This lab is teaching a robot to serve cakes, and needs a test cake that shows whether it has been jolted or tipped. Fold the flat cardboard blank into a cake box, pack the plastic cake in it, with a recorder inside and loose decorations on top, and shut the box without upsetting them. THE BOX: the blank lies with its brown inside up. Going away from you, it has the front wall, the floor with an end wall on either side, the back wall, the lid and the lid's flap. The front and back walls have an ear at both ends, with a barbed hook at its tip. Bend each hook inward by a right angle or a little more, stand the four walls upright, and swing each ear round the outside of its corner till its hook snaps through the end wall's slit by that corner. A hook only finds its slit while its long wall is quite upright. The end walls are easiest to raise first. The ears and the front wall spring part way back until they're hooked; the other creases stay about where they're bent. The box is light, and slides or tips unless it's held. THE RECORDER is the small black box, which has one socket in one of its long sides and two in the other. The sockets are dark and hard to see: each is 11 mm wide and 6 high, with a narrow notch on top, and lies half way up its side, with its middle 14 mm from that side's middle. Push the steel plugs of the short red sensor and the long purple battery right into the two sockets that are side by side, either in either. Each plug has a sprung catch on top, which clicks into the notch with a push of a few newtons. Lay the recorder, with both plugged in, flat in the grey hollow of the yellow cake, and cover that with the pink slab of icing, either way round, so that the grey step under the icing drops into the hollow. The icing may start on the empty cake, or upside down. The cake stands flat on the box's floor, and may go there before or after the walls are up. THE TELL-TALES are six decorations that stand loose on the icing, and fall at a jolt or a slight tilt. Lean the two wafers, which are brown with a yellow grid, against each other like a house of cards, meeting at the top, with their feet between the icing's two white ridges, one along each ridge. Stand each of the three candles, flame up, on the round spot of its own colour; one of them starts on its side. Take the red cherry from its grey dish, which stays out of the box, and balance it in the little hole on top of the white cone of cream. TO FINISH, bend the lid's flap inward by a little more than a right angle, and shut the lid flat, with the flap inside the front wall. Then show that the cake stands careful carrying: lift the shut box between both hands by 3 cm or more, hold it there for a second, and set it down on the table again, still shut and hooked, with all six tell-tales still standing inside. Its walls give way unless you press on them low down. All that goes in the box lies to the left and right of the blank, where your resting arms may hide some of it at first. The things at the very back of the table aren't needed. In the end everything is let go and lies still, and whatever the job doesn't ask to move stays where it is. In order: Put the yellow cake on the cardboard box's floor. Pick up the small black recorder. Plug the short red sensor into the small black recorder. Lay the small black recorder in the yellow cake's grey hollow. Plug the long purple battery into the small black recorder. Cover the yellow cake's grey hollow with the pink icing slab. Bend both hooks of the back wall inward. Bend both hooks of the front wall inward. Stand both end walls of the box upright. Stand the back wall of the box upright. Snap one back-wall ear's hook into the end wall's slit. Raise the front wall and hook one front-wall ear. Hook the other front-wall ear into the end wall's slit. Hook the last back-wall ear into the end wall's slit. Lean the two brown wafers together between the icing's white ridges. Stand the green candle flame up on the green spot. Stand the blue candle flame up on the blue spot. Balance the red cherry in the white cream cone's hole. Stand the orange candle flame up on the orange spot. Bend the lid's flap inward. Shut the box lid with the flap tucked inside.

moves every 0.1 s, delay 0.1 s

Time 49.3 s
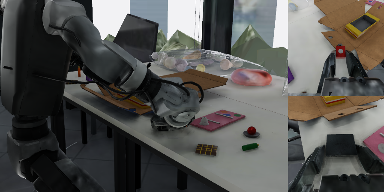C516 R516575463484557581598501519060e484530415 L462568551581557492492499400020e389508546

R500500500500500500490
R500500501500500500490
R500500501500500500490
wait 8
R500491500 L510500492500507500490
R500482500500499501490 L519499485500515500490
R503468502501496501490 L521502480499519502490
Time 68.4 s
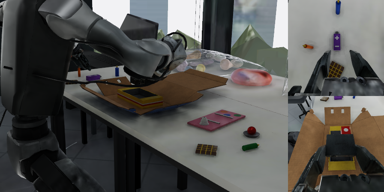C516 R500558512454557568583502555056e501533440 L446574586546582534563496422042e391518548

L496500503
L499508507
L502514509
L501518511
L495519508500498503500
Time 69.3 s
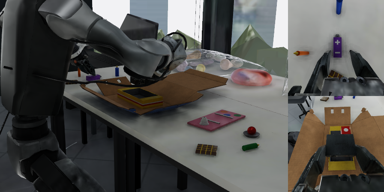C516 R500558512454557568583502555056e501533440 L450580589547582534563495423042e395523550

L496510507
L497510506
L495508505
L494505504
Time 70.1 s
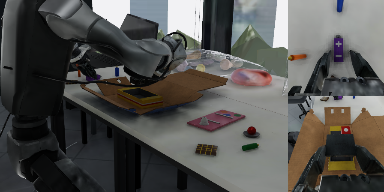C516 R500558512454557568583502555056e501533440 L451583591546582533563496423042e397526550

L495501503
L495501503
L495501503
L495501503
L495501503
L496501503
L497501502
L498500501
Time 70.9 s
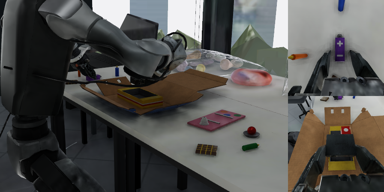C516 R500558512454557568583502555056e501533440 L450583591545582534564497423042e397526550

hold
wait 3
L499500501500500500468
L500500501500500500468
L500500501500500500480
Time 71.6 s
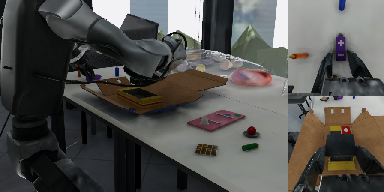C516 R500558512454557568583502555056e501533440 L450584591545583534564497423025e397526550

L500500501500499500490
L500500500500500500490
L500500500500500500490
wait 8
L500491500501502500490
L501483499502503501490
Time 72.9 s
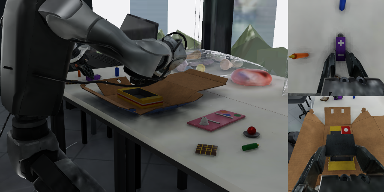C516 R500558512454557568583502555056e501533440 L450583591545583534564498423020e397525550

L502482497503509502490
L506486494503513502490
L504491494505517503490
L503493495507519504490
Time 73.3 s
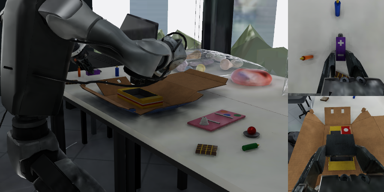C516 R500558512454557568583502555056e501533440 L450578591546583532555502417020e396521551

L503494495508520505490
L505493495509521505490
L504493494508521505490
L504493493508521504490
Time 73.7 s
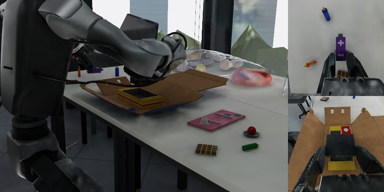C516 R500558512454557568583502555056e501533440 L451576589549583528533512406020e396517551

L504493492508521504490
L505494492508521503490
L506493491508522503490
L506493491508522503490
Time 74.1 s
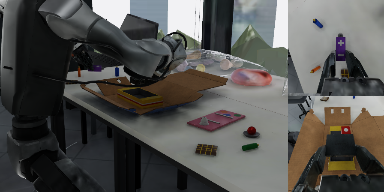C516 R500558512454557568583502555056e501533440 L452573587551583522508521403020e396512551

L507492489508522503490
L507492489508521502490
L507493487508521502490
L507493487507522501490
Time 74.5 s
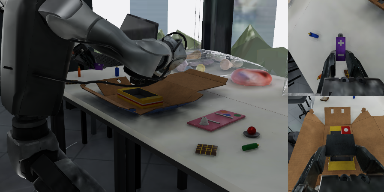C516 R500558512454557568583502555056e501533440 L455570584553583516482530406020e396509551

L509491485507522501490
L509491485507522501490
L510491483507522501490
L511491481506522500490
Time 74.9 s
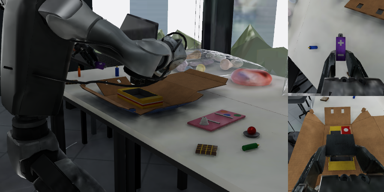C516 R500558512454557568583502555056e501533440 L458568579555583509458536417020e397507551

L511492479505522500490
L511493477504522500490
L513493473503522500490
L513494470502522500490
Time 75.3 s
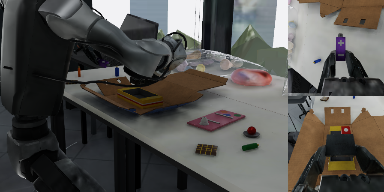C516 R500558512454557568583502555056e501533440 L463564572556583498438541433020e397507551

L515495466500521501490
L516497463499519502490
L512499471498514502490
L510503471496510504490
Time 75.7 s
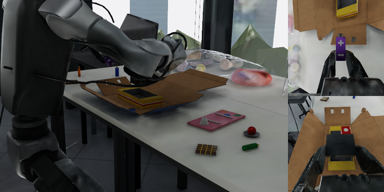C516 R500558512454557568583502555056e501533440 L470561559555582484423542451020e400513553

L513503469493508505490
L517502463492509506490
L516506464490505509490
L516508464488501511490
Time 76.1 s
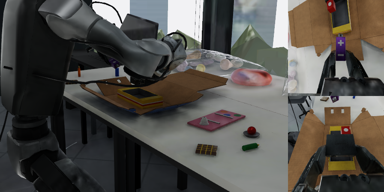C516 R500558512454557568583502555056e501533440 L477561547549582471417535458020e406519555

L513509469489499511490
L511509473490497511490
L509509477490496511490
L509507479491496510490
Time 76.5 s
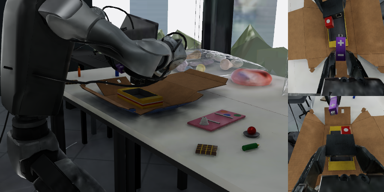C516 R500558512454557568583502555056e501533440 L482563537540583461414521454020e416525556

L506506485493496508490
L505505488494496507490
L505504489495497506490
L506503489495497505490
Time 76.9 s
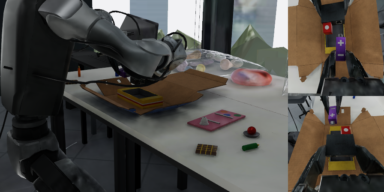C516 R500558512454557568583502555056e501533440 L484565532535583457415509448020e422527556

L505502490496497505490
L505502491496497505490
L505501491496498504490
L505502491496498504490
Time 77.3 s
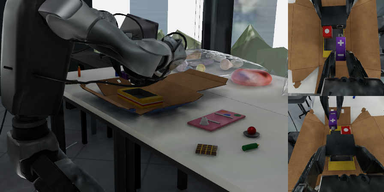C516 R500558512454557568583502555056e501533440 L485567529531583455417501445020e426528555

L504500493497499502490
L503499495
L502498497
L502498497
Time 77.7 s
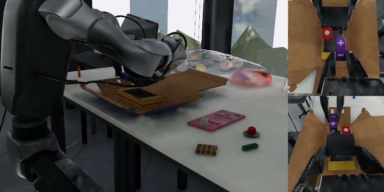C516 R500558512454557568583502555056e501533440 L486567528530583453418498443020e428529555

L502498496
L501498496
L501498496
L501497496
L501497496
L501498496
L502498496
L502498496
L501498496
L502498496
L501498496
L501498496
L501498496
L501498496
L501498496
L501498497
L501498498
L501499498
hold
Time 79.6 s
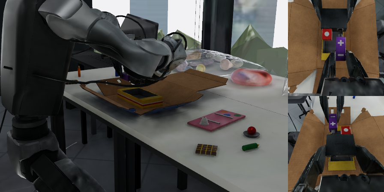C516 R500558512454557568583502555056e501533440 L486567527530583452418498444020e428529555

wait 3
L502499498
L504499497
L503499498
hold
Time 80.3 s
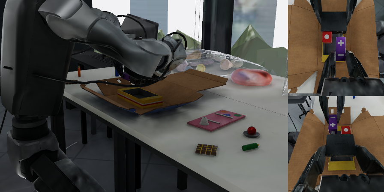C516 R500558512454557568583502555056e501533440 L487567526530582452417498444020e429529554

hold
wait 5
L501501501
hold
hold
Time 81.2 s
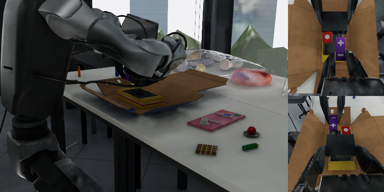C516 R500558512454557568583502555056e501533440 L487567526530583452417497444020e429529554

hold
hold
hold
hold
hold
